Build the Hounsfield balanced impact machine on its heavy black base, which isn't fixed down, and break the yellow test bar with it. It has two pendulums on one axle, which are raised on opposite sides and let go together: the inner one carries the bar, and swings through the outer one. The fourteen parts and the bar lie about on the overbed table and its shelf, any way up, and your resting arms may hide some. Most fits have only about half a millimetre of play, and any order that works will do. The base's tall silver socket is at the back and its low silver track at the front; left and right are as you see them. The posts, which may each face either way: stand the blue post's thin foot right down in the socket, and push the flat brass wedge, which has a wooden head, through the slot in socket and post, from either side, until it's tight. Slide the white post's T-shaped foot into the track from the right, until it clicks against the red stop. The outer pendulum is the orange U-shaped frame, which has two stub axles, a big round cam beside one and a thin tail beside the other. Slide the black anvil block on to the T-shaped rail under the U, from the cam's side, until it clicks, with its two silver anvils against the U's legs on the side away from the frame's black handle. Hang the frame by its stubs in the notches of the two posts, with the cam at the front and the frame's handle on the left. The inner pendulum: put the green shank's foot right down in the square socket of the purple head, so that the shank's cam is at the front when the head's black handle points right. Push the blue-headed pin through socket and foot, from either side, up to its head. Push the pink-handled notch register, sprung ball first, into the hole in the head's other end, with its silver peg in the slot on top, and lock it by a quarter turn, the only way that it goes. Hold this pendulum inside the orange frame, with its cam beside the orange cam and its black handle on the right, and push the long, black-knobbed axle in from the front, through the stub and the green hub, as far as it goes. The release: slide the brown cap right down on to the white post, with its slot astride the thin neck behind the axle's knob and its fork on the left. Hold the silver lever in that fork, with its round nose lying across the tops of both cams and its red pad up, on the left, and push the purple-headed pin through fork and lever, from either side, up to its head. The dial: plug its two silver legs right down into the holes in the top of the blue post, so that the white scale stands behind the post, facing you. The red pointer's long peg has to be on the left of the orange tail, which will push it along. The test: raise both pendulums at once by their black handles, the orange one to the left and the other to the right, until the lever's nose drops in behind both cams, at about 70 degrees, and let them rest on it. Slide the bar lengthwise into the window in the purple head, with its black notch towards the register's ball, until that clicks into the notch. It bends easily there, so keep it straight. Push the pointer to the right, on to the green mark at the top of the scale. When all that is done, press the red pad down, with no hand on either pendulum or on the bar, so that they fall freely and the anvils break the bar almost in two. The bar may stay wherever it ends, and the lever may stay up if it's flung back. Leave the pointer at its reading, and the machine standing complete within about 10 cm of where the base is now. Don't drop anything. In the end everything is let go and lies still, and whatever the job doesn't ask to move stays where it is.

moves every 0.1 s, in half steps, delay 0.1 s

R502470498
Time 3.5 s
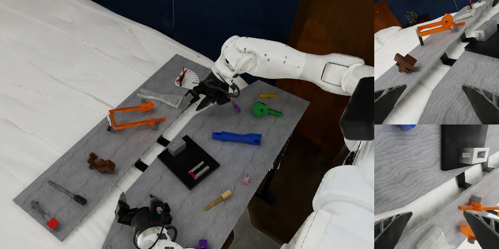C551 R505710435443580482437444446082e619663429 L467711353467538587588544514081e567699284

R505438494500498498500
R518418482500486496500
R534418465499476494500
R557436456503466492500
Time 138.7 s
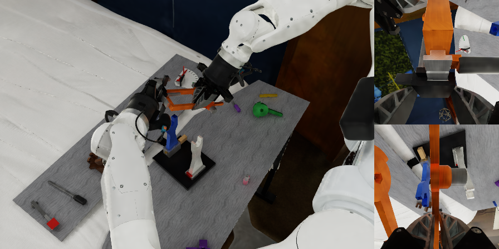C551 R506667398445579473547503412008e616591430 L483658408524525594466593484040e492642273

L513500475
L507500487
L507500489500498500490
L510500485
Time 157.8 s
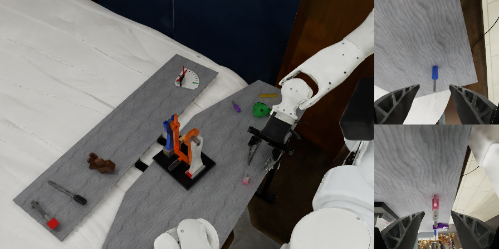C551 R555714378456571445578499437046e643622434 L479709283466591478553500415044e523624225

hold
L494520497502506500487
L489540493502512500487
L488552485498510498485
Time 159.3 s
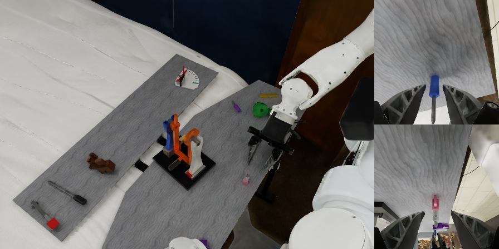C551 R555714378456571445578499437046e643622434 L475721281464592482546500411025e522625225

L500500500500500500474
L500500500500500500487
L500500500500500500487
L500500500500500500487
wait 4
R489516487500500502487
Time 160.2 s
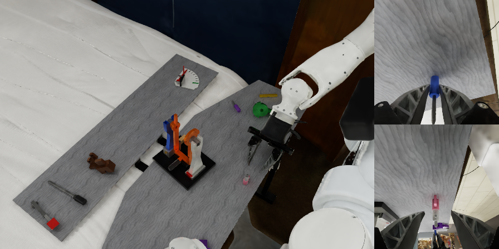C551 R555714378456571445578499437046e640622435 L475721281464592482546500411013e522625225

R479532474502498502487
R482542462500494498485
R482542460498494498492
R487534467
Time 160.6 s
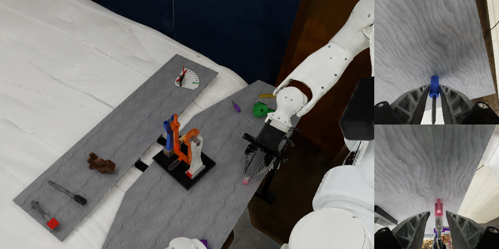C551 R549721373455571445578501437027e629622438 L475721281464592482546500411013e522625225

R493526473
R495512485
R499504494
hold
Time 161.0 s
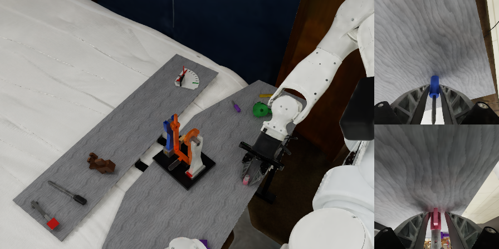C551 R548724370456571445579500438027e622623439 L475721281464592482546500411013e522625225

hold
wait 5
R500500500500500500473
R500500500500500500473
R500500500500500500487
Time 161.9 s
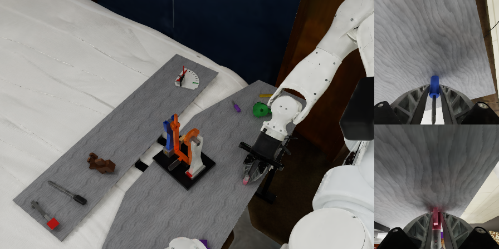C551 R548724370456571444579500438014e622623439 L475721281464592482546500411013e522625225

R500500500500500500488
R500500500500500500488
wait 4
R500482500500502498490 L502480504
R500466500498504498490 L503462506500500498490
R500464504491516489490 L520450536513496487490
R499476510484528478490 L538448562523492476490
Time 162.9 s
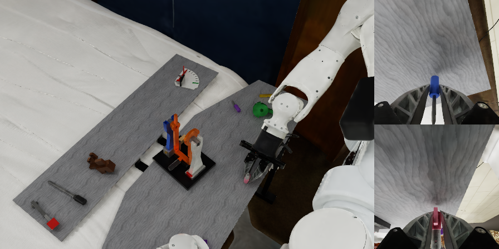C551 R549720370457571445575494434014e625622438 L478716284470594484547500412013e522625225

R499484510479534472490 L548450585531490469490
R499492512477538469490 L554458598536488463490
R499496512475542467490 L560472605538486462490
R501500512475544465490 L563482607538486460490
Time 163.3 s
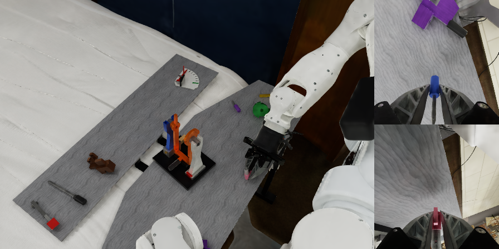C551 R549718372458572444550467420014e629622438 L491709303497600507556507417013e521626226

R503500510475542465490 L565492607538486460490
R503498510475542465490 L566498605536486460490
R501498512473542465490 L572502604537486456490
R501500512473542467490 L572504604537486456490
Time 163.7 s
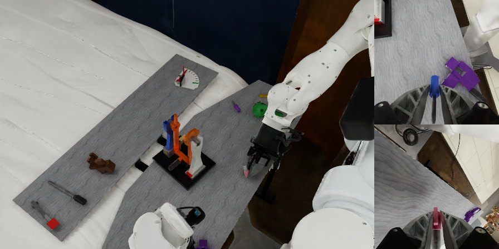C551 R549718374459572443512443419014e632623437 L506707326525590536567511427013e516630230

R503502512475544465490 L572510602537486456490
R505500511475542465490 L572516600537488456490
R503498510473542465490 L573528596535488457490
R501500512473542465490 L571536596533488457490e484586541
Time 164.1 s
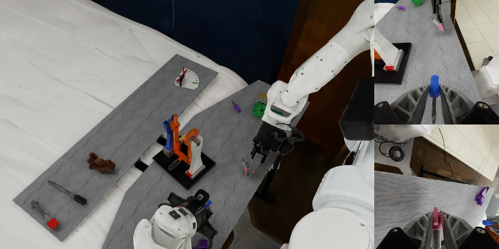C551 R549718375460572443476432431014e633624437 L518709345543569559576509435013e511638235

R501500512475542465490 L562548581528490463490e494594540
R503500510475542465490 L551554568525488468490
R501498512473542465490 L532550541514492479490
R499498514475542467490 L520546520505498486490
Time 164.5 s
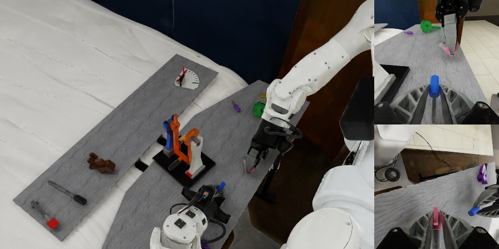C551 R550718377461571441436433462014e634624437 L530719362552543574582501442013e509654243

R499498514475542467490 L505524509
R501498512473542465490 L504510500
R501498514475544465490
R501498512475542465490
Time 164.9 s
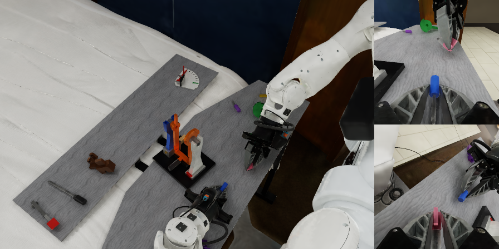C551 R550718380461570440416447493014e635624437 L531722363553541575582500443013e509658246

R501498510475542465490
R499500514475542465490
R501498512475542467490
R501500514475542467490
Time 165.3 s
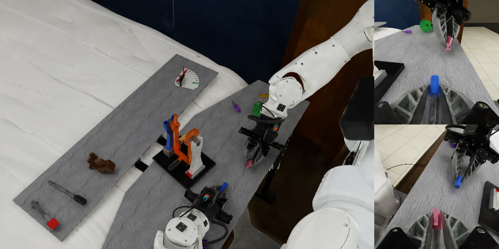C551 R551718382460569440409476533014e635624437 L531722363553541575582500442013e509658246

R501508510479536472490
R499518510482530476490
R502524504488520485490
R502528502493510491490
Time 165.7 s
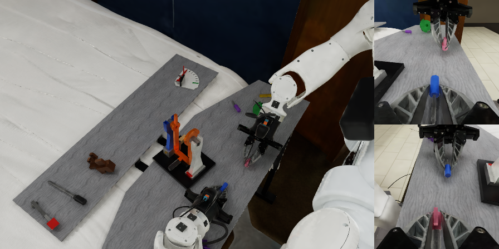C551 R551720383458568440416496554014e635624437 L531722363553541575582500442013e509658246

R502518500496504496490
R500506500
hold
hold
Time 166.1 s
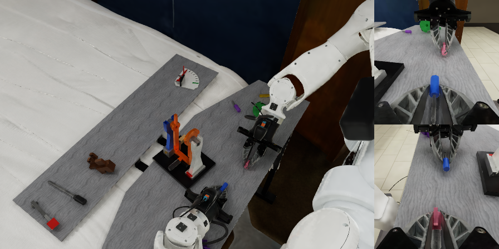C551 R551723384459568439417500556014e633625437 L531722363553541575582500442013e509658246

R498504500502500500490 L500504500
R496510500504502500490 L500508500498498502490
R498512498 L500508500
R502506496 L502508500
L500512500
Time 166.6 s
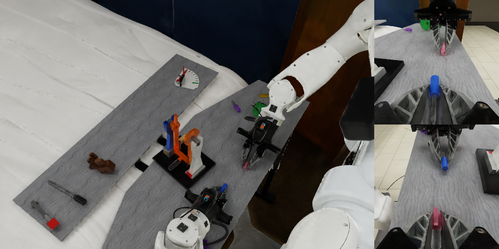C551 R550724384458569441418499557014e632625438 L531724363552542575582500443013e509658246

L500508500
L500502502
hold
hold
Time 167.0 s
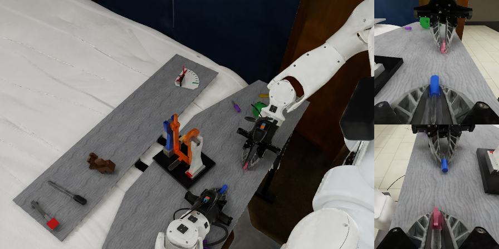C551 R551725384458569441418499557014e632625438 L531725363552542575582500443013e509659246

hold
R500500500500500500514 L500500502498500500514
R500500500500500500511 L500500502498500500510
R500500500500500500509 L500498502500500500508
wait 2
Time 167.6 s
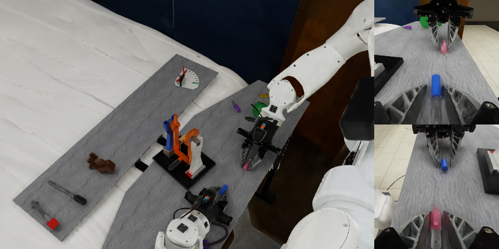C551 R551725384458569441418499557024e633625437 L531725363552542574582500443022e509658246

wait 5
R503478506 L495478489
R507456511 L488456481500502502500
R514448540506500503500 L472456463492512517500
R523452565510498505500 L465466450487522529500
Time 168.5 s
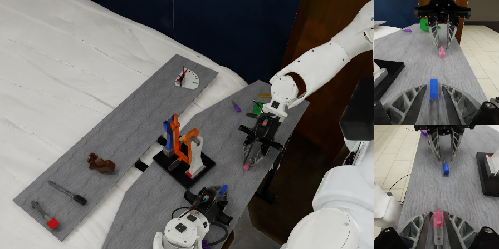C551 R553718386460570441417499555024e640625435 L529719359553546571580501440022e509653243

R531460590514498505500 L458474441486530539500
R538468602515498508500 L456482437481534544500
R537472612519498508500 L454484435481534548519
R536476616521496506500 L454484435481536548519
